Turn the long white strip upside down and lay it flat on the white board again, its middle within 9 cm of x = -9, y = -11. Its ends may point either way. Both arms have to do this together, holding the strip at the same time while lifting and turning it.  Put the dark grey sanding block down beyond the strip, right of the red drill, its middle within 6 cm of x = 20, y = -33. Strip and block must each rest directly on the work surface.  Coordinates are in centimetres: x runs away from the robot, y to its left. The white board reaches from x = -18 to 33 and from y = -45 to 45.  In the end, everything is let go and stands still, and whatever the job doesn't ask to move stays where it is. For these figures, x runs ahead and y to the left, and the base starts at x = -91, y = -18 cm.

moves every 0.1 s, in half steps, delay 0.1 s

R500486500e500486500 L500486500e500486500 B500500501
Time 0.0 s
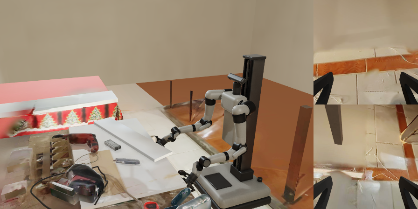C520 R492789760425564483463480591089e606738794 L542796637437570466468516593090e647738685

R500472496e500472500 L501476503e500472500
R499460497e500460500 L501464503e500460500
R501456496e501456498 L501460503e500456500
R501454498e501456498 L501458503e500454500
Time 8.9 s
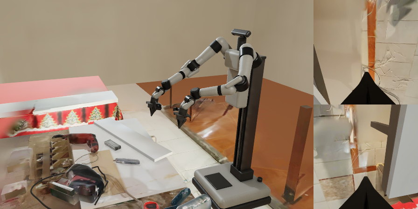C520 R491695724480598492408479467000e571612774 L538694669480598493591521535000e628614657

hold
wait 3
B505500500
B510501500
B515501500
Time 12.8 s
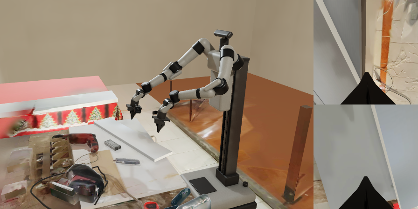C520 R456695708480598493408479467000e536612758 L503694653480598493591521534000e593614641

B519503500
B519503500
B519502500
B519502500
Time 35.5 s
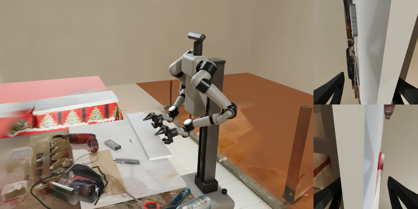C520 R477706714409524467478403492058e562652787 L500704649408521466520598507060e612653646

L501504503
hold
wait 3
R511496506500506500460 L496498500500506500460
R521492512500512500460 L493492502499512502460
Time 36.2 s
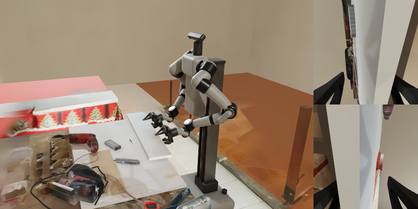C520 R477705714408522467479403492052e562652787 L500704650408522466521598508053e612653646

R519488511501510498460 L494486498499510502460
R510482502498504499475 L495480496497504501475e514498503
R508494501501500496483e516498504 L498488495499502497484e517500511
R508492501501500496484e516496504 L501488496501500498484
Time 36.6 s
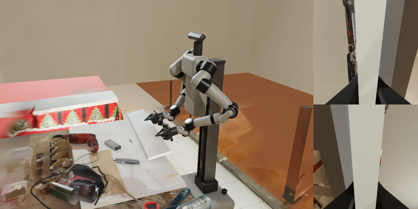C520 R479702715407522471479402494017e565652787 L499701651407522472521598507017e614652644

R504484501503500491484 L497480497503500492485
R503478499506500485490 L493474495503500486490
R498464499509498476490 L494460493506498477490
R496454499512498468490e435462548 L494450493509498469490
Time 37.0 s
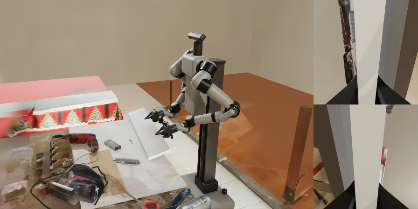C520 R479699715409531472470405491016e563649791 L499698651409531472530595510017e615649641

R493446495513496466490e398450552 L490444492509500469490e473462428
R487446495512496468490 L488442493509500469490e415434379
R481446495511496470490 L482442491507500470490
R472440494512496468490e312376496 L473436486507502470490
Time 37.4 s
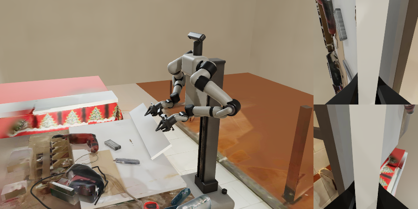C520 R480692715419553475449415485016e547640798 L500692651420553473550584518017e610642629

R463432491511494470490e342370484 L465430485508502473490e379396417
R459428491513494471490e372370478 L463428484507500475490
R457428488512496473490e406382478 L457428484506500477490
R454432487512498474490 L458434487506500477490
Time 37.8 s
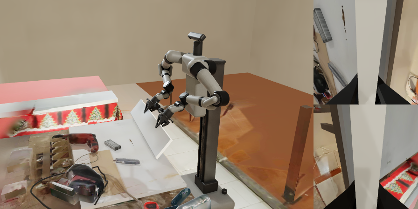C520 R480687715438576479428435477016e518619797 L501686651439577480572564525017e587623611

R461444484510498474490 L463442484507498475490
R471456487511498470490 L469450486508498473490
R471462487511498470490 L471458487509498471490
R468464488510498472490e467436473 L469462486508498473490
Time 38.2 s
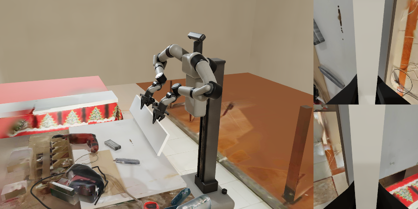C520 R475678714459590486415457471016e508604793 L497678650459590486585543530016e576609607

R468468488510498472490e469438469 L471468487510498472490
R470470489511498470490 L473472488510498472490e455452500
R473476488510500474490 L473476488507500475490e456454503
R474480488509500476490 L472478490506500477490
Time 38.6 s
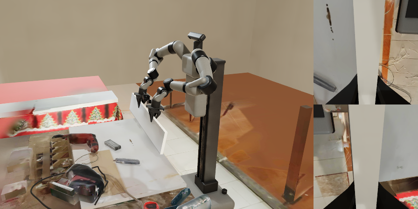C520 R471674712482598493408481467016e502593788 L494674649482598494592519534016e568602607

R479484492507500481490 L477484492505500481490
R479486492508500479490 L479486494508500479490
R481490493510500474490e478484466 L478490490509500476490
R480490490507500481490 L479490492507500481490
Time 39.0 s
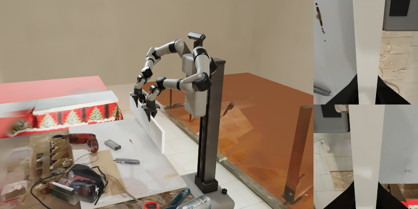C520 R469673711500600500406500466016e499591783 L492672648500600500594500534016e561598608

R484488492502500494490 L483488494
R492492497 L491490497
R494492498 L493492495
R494492498 L493492495
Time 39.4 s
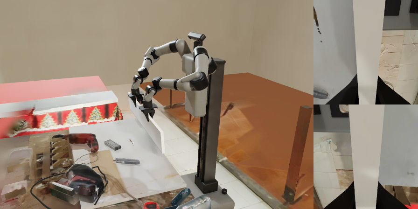C520 R467673710509600503406509466016e496590780 L490672647509600503593491534016e558597609

R494492498 L493492495
R494494498 L494494498
L496496499
hold
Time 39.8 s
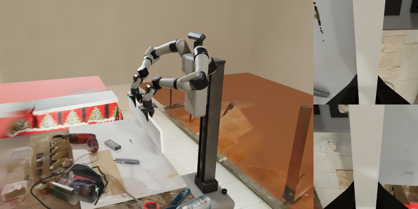C520 R466672710508600503406509466016e496589780 L489671646508600503594491534016e558597609

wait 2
B505501500
B510501500
B515502500
B518502500
B519502500
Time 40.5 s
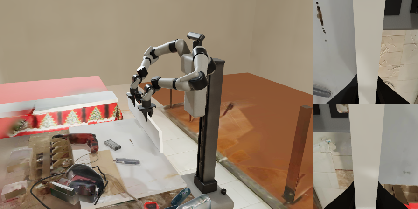C520 R464671709508600503406509466016e495589779 L487671646508600503593491534016e556596608

B519502500
B519502500
B518503501
B518503500
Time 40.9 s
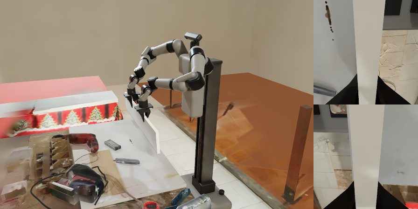C520 R460671707508600503406509466016e491589777 L483671644508600503593491534016e552596606

B518503500
B519502500
B519502500
B519502500
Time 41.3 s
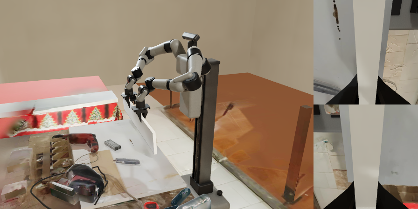C520 R455671705508600503406509466016e486589775 L479671641508600503593491534016e547596604

B519502500
B518503500
B518503500
B518503500
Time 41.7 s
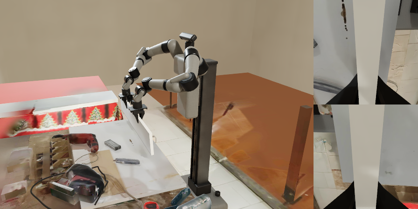C520 R451671703508600503406509466016e481589773 L474671639508600503593491534016e543596602

B519502500
B519502500
B519502500
B519502500
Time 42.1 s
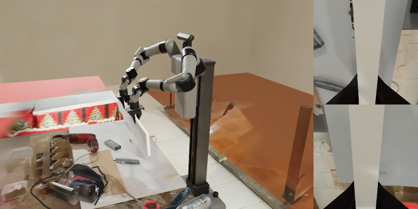C520 R447671701508600503406509466016e477589771 L470671637508600503593491534016e538596600

B519503500
B519503500
B519503500
B519502500
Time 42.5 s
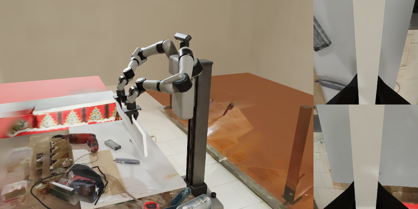C520 R443671699508600503406509466016e473589769 L466671635508600503593491534016e535596598

B518502500
B518502500
B518502500
B518503500
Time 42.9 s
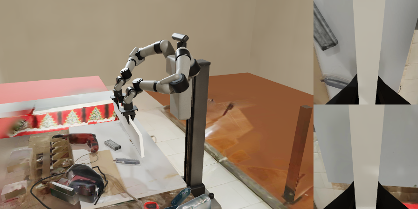C520 R438671697508600503406509466016e469589767 L462671633508600503593491534016e530596596

B519503500
B519503500
B519502500
B519502500
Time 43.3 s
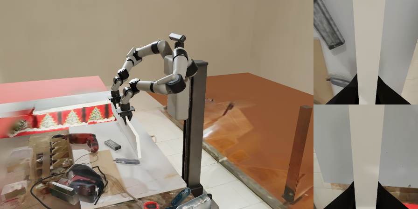C520 R434671695508600503406509466016e465589765 L458671631508600503593491534016e526596594

B514502500
B509502500
hold
hold
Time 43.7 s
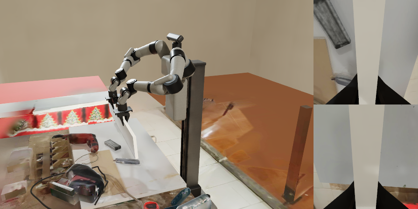C520 R430671693508600503406509466016e461589763 L454671629508600503593491534016e522596592

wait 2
R513504500503500492490 L511506500503500492490
R523506502506500485490 L522508499506500485490
R538514501510500474490 L535512502509500476490
R544518501512500468490 L542516501511500470490
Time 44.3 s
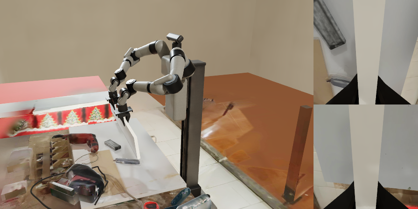C520 R432672693513599504407514466016e460589762 L455671630513599505593486534016e522596592

R551526502512500466490 L546522502512502466490
R551528502512500466490 L546524502512502466490e484484509
R551534502512500466490 L545528504512500466490e479484511
R551536502512500466490 L544528501510500467490
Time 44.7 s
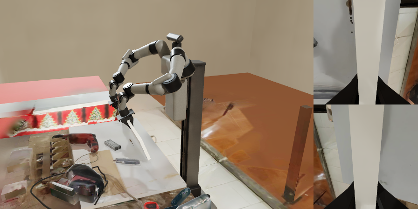C520 R442676693537592513413539469016e457592756 L465676630537592514586461531016e520595593

R550540504512500466490e487514461 L544534501512502466490
R554544505513500464490e486514457 L547538505512502466490
R552548504514498467490 L549544505512500466490e475510516
R554548505513498464490 L548542507513500464490e469508521
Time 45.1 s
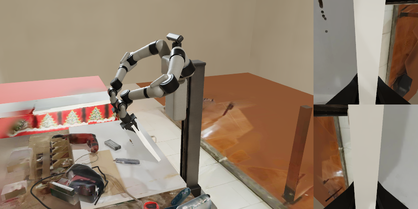C520 R451683693556580520424560473016e455595749 L473683629556580520575440527016e517597595

R547542505511500470490 L537532503510500472490
R535534504508500477490e494512464 L528526504508502479490
R520524503507500488506e495496466 L514520503504500489507
R507520505504500495500 L501518503502502494500e477496517
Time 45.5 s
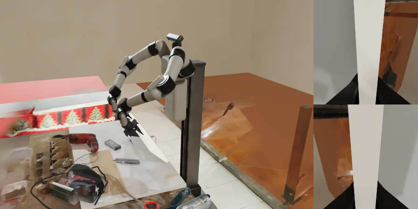C520 R457690693569568524436573476016e454600742 L480689629569568525564427524016e512599598

R496518500502500501514 L492520499501502498514e472490519
R494522500 L487524500
R497528501e498502476 L494528500
R504530501501498498491e498500471 L500534500500502500491
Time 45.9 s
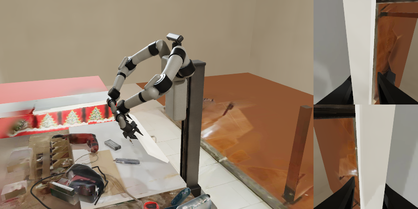C520 R456693693569568525436574478029e453600739 L478691629569567525563426523029e508598600

R506528500501498498495 L504536501501502498493e479508518
R506528500 L506536502e477504521
R506530500 L503538503
R504532500 L503538503
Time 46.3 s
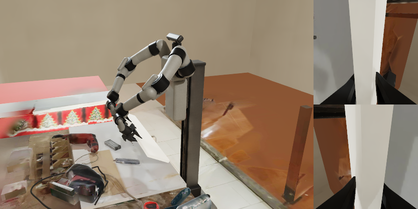C520 R455697693570567525437574478026e453601735 L476695628569567526563426523024e505599603

R503532499501498498504e501512475 L504538501500502500504
R503532499e500510472 L506540502
R503526499 L505534504e482512519
R504520500 L506528502e480506518
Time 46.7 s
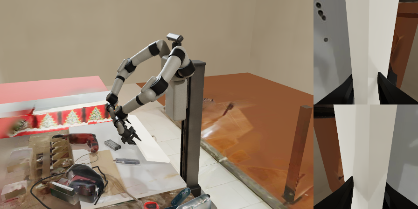C520 R454701692570567525437574478033e453602732 L475700628569567526563426523029e504601605

R506516500 L504522501
R506514500 L505518504
R508506501500498500514 L508512503500502500516
R512502502500498500514e500488489 L509508503500502500516
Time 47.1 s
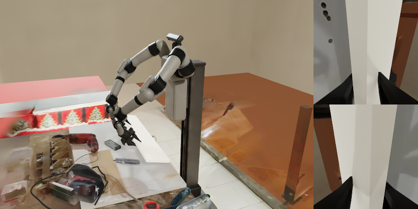C520 R454702692570567525437574478034e453603731 L475701628570567526563426523030e501601607

R499500497499500502511e499486485 L501506498499502502512e490490509
R478498490498500506500 L489508494498500506500e489488513
R464500482496500511500 L473504488494500511500
R467504486495498513500 L466500487493502514500
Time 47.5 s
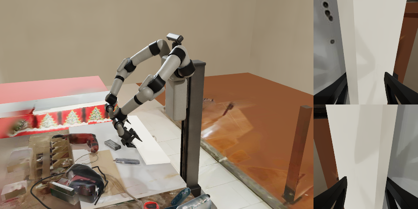C520 R451701691568570524434572477049e453600729 L474702628568569525565428524047e501599608

R479486494492498521500 L477480492492502521500
R487466500491498529500 L489462494490502528500
R493444506490500533500 L495444490486500533500
R490442511489502534500 L498442478482498536500
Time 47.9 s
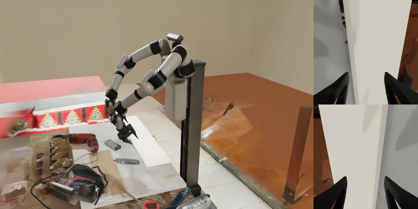C520 R446696687555582519424558471049e453594732 L468696629555581521577442525047e503592605

R495468513496502522500 L503466482488498521500
R499496515502502507500 L507492488496498505500
R508512512 L512510492
R511512510 L512512496
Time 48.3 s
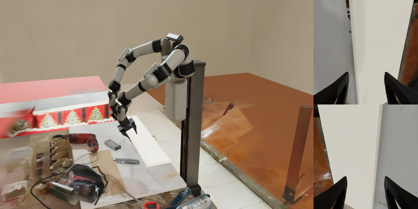C520 R444688687543589515417545469049e454586738 L466688627543589516584454529047e508583602

R511512510 L512512496
R512512509 L512512496
R509510505 L510510495
R503506503 L505506498
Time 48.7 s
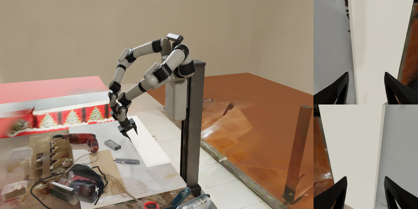C520 R445689688544589516417547469049e454586738 L467689626543589516584454529047e509583602

R501504503 L503504499
R501504503
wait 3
R493502472498496506500 L515496482499500504500
R489504445495490513500 L530490464497500509500
R482504404489480519508 L547482436493500514500
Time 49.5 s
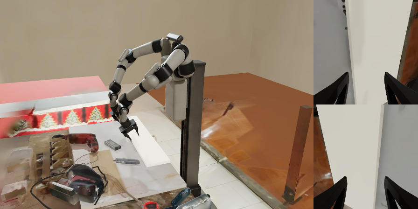C520 R445690687542589516416545469049e454587736 L470690625543589516584454529047e511582601

R477504383487474525508 L548470422491500518500
R475504376486474527510 L551468414491498520500
R478504375486474527506 L553468415491498520500
R477504377484474526509 L555468416492500521500
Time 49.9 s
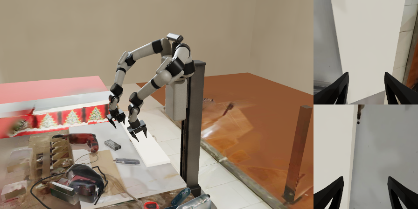C520 R441691668527595514416530455059e453590726 L481686613535593513587462531047e524575596

R477504377483474523506 L554468418492500521500
R482504380482474521508 L551470421491498520500
R483504385482476521505 L547472426491498520500
R491502416486482514505 L531476445494500515500
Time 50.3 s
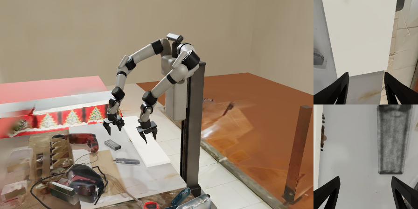C520 R435692646508599507421510440068e454594712 L493681597524597509591475533047e542567596

R496502441490488509500 L518482462496500511500
R496500471494494504500 L503490482496500505500
R496500488 L496496492
R495498496 L493496497
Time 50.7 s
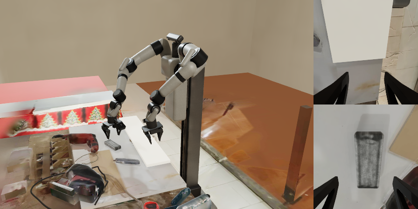C520 R435692633501600500426501432073e456596705 L499678589517598507592482534047e552564597

R495500496 L493496497
R495500496 L493496497
L493496497
L494498498
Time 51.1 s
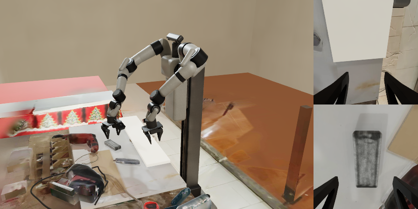C520 R434692633500600500426500432073e456596705 L499678589517598507592482534047e552564597

L496500499
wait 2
R498524499
R496546499
R503558499
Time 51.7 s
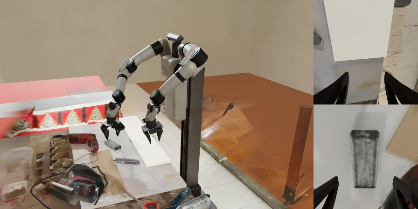C520 R433694632500600500426500432073e456598704 L499678589517598506592482534047e552564597

R508556496
R506548496
R505542498
R505528498
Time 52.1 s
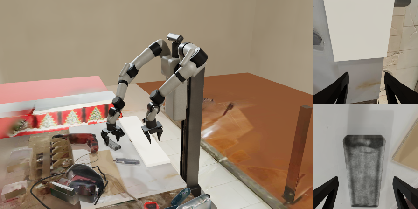C520 R433703633501600500426500432073e458604702 L499678589517598506592482534047e552564597

R505518498
R501508496500498500494
R501504498500500500494
R501502498500500500488
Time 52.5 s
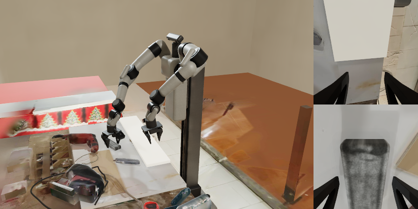C520 R433707632501600500426500432069e459607701 L499678589517598506592482534047e552564597

R503502499502500501488
R503502499502500501488
R503502499500500500488
R499502502500500500488
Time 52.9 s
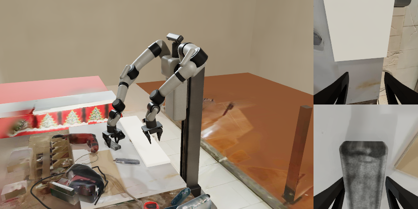C520 R433707632501600500427500432050e459607701 L499678589517598506592482534047e552564597

R501504503500500500488
R499504502500500500488
R499504504502500501494
R501504503500500500494
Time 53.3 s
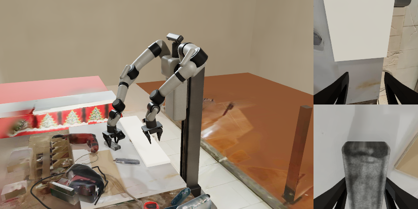C520 R433707632501600500427500432046e459607701 L499678589517598506592482534047e552564597

R501502503500500500494
R499504504500500500504
R499502502
hold
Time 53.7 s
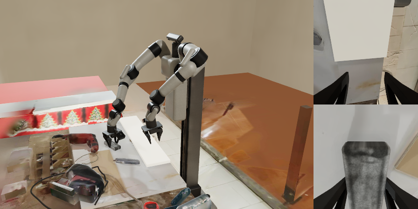C520 R434707632501600500427500432046e459606701 L499678589517598506592482534047e552564597

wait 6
R495480507
R493458512500502500500
R472440534499508502500
R460434551499510502500
R450460565500512500500
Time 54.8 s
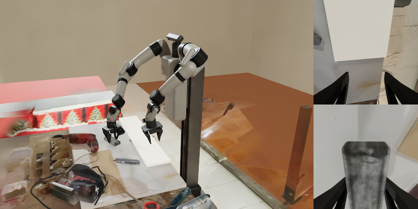C520 R432700637501600500426501433046e456601707 L499678589517598506592482534047e552564597

R446482563499512502500
R455494558498510499500
R479496528
R475494527497504501500
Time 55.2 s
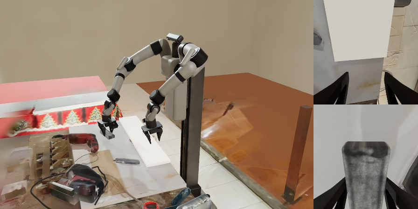C520 R422697652500600501420501440046e453597717 L499678589517598506592482534047e552564597

R472492534497504501500
R461494552498508499500
R468494535498506499500
R469496531497506501500
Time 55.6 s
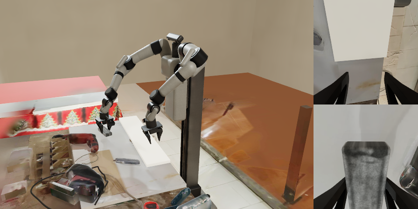C520 R417697661500600501418501443046e452595723 L499678589517598506592482534047e552564597

R466494534496506500500
R455494545496508500500
R467494532498508499500
R462496527498508499500
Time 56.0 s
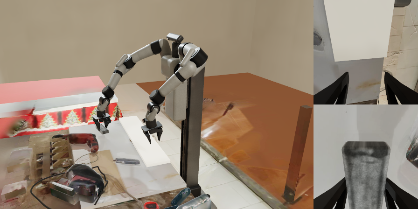C520 R410697670500600501415501447046e452594728 L499678589517598506592482534047e552564597

R460496528498506499500
R449498541498506499500
R464500534e500512517
R465502530500506500500e499514515
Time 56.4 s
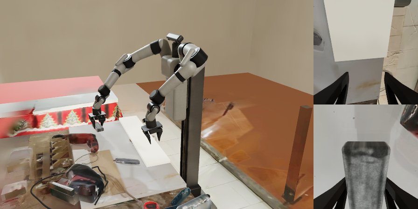C520 R401697678499600500413499451046e452594730 L499678589517598506592482534047e552564597

R463506531499506497500
R454506538499506497500
R466502528
R480512514500502500500
